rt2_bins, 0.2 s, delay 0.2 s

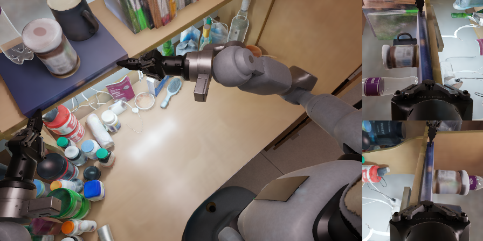R 572 70 497, 75 65 -12, 9 9 99, 0. L 582 296 496, 79 -60 -12, -10 8 -99, 0. Camera 173 202 995, 31 -27 -91, -65 -76 0

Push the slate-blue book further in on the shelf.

0 130 128 128 128 129 126 255 130 128 128 128 128 128 254
